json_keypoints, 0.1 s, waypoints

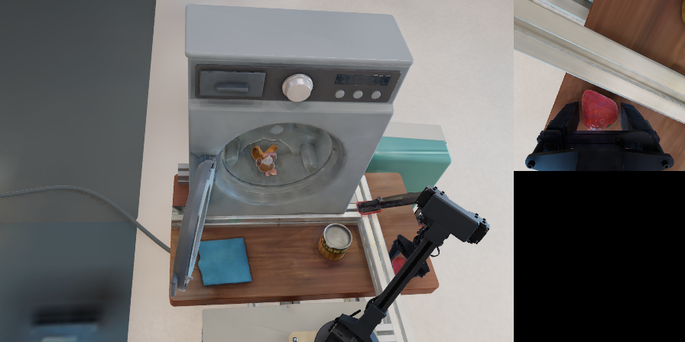R 228 -222 21, -1 8 -100, 90 44 2, 48. Camera -205 246 922, 61 -13 -78, -7 -99 11
{"arm": {"points": [229.4, -231.6, 140.9, 197.5, -237.3, 20.5, 258.1, -207.5, 22.0]}}

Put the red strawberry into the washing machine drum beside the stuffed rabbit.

{"arm": {"points": [228.4, -229.9, 141.3, 217.9, -226.5, 21.2, 239.0, -216.1, 22.0]}}
